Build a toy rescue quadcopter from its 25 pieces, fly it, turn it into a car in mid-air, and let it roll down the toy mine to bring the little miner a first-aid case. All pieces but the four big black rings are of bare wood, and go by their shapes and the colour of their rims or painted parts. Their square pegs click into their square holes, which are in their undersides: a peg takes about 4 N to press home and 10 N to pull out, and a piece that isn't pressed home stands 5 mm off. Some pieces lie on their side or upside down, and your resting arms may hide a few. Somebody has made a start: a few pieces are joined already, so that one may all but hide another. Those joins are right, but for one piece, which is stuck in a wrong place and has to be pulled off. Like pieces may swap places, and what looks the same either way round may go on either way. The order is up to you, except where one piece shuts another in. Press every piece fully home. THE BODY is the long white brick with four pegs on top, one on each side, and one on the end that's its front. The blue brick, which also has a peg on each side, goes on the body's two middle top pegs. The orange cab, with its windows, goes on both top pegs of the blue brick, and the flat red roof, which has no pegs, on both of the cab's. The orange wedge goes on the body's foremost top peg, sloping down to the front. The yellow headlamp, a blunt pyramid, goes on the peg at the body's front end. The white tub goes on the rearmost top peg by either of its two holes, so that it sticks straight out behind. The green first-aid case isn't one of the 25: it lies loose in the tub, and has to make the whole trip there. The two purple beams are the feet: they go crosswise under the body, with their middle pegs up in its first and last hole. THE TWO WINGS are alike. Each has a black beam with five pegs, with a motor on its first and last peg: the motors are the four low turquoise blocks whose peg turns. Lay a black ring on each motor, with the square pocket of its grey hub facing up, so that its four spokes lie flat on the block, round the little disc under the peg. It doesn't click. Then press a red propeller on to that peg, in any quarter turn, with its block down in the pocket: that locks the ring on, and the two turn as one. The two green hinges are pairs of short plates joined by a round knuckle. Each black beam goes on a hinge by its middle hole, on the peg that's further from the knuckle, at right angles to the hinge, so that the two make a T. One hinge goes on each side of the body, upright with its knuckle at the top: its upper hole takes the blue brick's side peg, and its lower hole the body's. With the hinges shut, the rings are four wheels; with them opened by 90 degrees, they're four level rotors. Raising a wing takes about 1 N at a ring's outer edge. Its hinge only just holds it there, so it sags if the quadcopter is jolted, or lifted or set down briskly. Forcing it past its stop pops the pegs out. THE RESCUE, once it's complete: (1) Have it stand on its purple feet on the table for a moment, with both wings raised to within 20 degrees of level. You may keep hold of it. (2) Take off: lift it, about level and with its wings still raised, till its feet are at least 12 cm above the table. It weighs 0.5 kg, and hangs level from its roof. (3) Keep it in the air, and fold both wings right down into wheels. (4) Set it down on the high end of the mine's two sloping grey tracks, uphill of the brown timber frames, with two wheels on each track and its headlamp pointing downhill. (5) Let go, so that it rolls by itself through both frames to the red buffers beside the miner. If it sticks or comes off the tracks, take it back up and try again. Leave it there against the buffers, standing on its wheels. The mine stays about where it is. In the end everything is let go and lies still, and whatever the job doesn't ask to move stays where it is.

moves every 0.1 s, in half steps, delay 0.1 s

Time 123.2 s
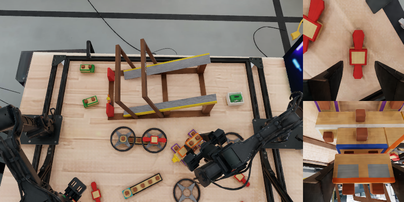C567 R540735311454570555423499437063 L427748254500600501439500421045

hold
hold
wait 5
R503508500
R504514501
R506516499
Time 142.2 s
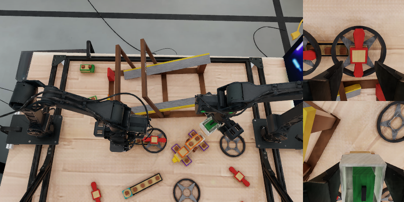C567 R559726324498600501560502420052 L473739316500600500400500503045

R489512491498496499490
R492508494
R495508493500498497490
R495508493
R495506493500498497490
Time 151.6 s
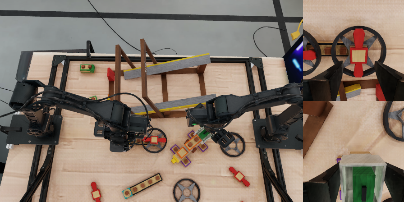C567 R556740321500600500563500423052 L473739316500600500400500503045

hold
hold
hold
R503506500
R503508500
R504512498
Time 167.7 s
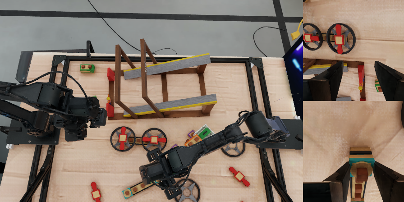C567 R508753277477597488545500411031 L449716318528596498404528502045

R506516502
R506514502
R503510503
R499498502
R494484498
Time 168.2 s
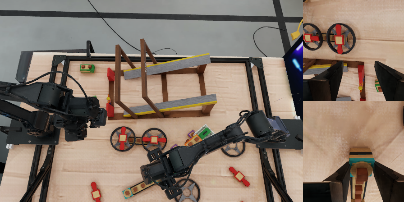C567 R508753277476596488545500411031 L449716318528596498404528502045

R493488499
R497494497
hold
hold
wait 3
R500500500499500502516
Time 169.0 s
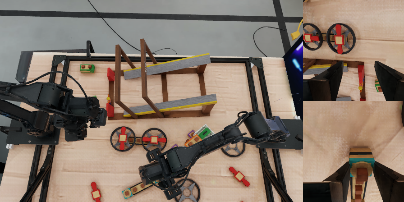C567 R508752277478597489545500411031 L449716318528596498404528502045

R500498500500500500516
R504482501500500500513
R507468504
R513460503503492500500
R518458497506484499500
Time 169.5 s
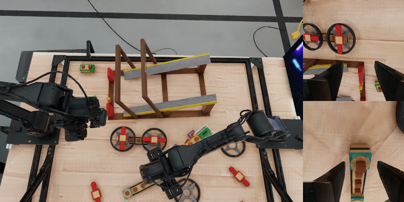C567 R509747278478597489545500411045 L449716318528596498404528502045

R519470490508472499476
R518484484511466496476
R517492483511462496484
R517492486511462496500
R517496483511462496500
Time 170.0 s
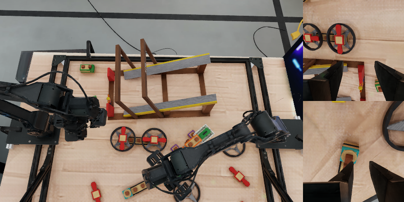C567 R513742274484598491569505428022 L449716318528596498404528502045

R520498483509462495500
R517500483508462496500
R517502483509462495500
R515508482509462495500
R516510484508462496500
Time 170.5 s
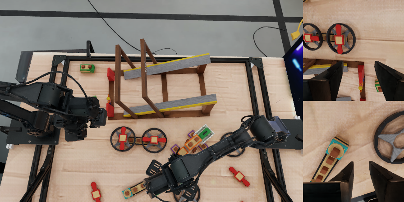C567 R517742270490599493587505452021 L449716318528596498404528502045

R517516483508462496500
R518518481508462494500
R517518483508464494500
R512516489505470497500
R509514489504476498500
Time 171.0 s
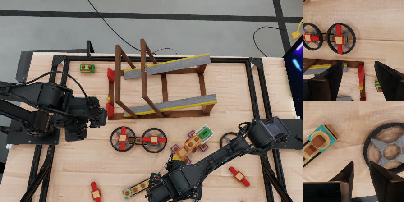C567 R522746266497600497598503482021 L449716318528596498404528502045

R505510494503486497500
R505506494501488498500
R505506494501488498500
R507508495503486497500
R506508492501486498500
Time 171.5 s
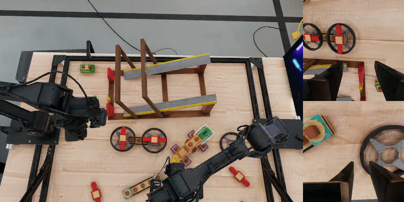C567 R523748264499600499600501496021 L449716318528596498404528502045

R504508495501486498500
R505508494501488498500
R503502497501494498500
hold
hold
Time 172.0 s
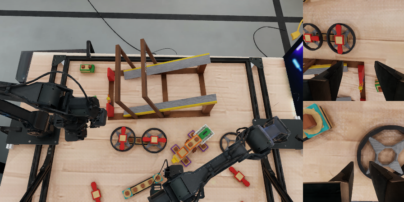C567 R524749264501600500600499504021 L449716318528596498404528502045

hold
hold
R499518502 L521498494495494488476
R499536502 L538496485486488476476
R499542502 L549492481481486469485
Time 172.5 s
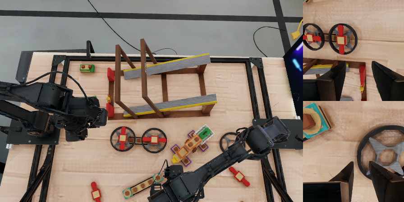C567 R524752264500600500600500504021 L453716317535593496406535498024

R499542502500500503500 L551492482480488468500
R497524500 L551490482480488468500
R498508499 L549492481479488469500
R500500500500500500479 L549490481479490469500
R500500500500500500479 L548492483479492469500
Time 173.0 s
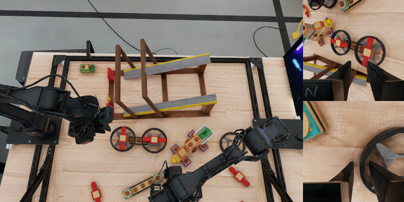C567 R524757264499600500600501504011 L465714312560579485420557480022

R499480502500500500490 L550492484479492469500
R500460500 L550492484477492471500
R496456502501490511500 L549490481477494471500
R493464505503484521500 L549490481477496471500
R488470508506480531496 L548490483477496471500
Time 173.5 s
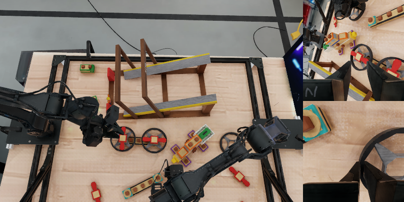C567 R523750265493600500599507509006 L478713308579557477438570464022

R488472508506480534496 L548492483476498472500
R490474510508478535496 L548490483476500472500
R488476511509480533496 L548490483476500472500
R488474511509482533496 L548492483476502472500
R488472511509482533496 L548490483476502472500
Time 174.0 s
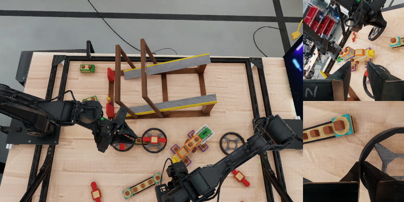C567 R520744267464593502590534528006 L491711304590531469456574448022

R488472508512484533496 L547490481479504472500
R488474508512486533496 L545490483479504472500
R490474510513488531496 L547492484479506475500
R490474510514488533496 L547490481478508474500
R488472511514492533496 L530492489487506484500
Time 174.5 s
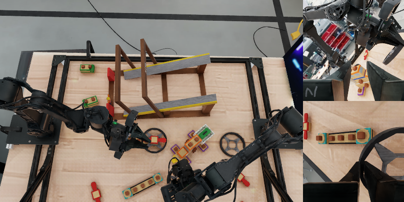C567 R517737269439579504573554543006 L503710299592504462471571436022

R488474511513492531496 L509494495495502493500
R488472511514494530496
R490472512514496530496
R491472511514498530496
R490474510514498527496
